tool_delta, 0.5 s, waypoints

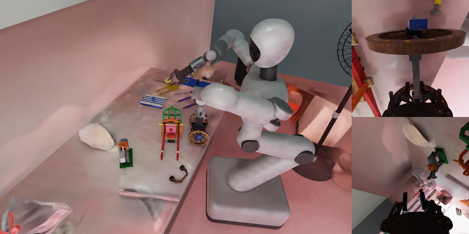R -25 667 1055, -84 42 -36, 54 76 -37, 26. L 135 948 935, -1 100 -1, 99 0 -11, 21. Camera 1016, 0 66 75, 100 0 0

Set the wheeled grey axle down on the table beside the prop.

R500500500500500500499 L502500464500501500499
